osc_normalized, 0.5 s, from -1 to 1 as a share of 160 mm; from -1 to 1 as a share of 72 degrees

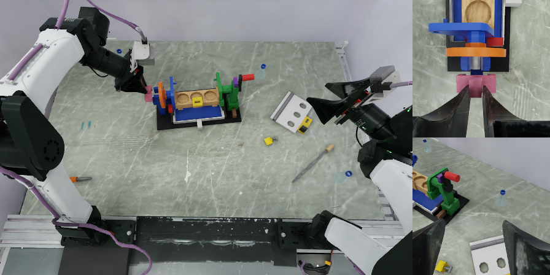R 338 -292 232, 78 63 0, 63 -78 0, 68. L 401 189 156, 9 -68 -72, -99 -14 1, 14. Camera 1 -1 720, 39 1 -92, 1 -100 0

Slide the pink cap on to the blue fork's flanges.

[0.000, 0.000, 0.000, 0.000, 0.000, 0.000, -0.54, -0.006, -0.017, 0.007, 0.000, 0.000, 0.000, 1.00]
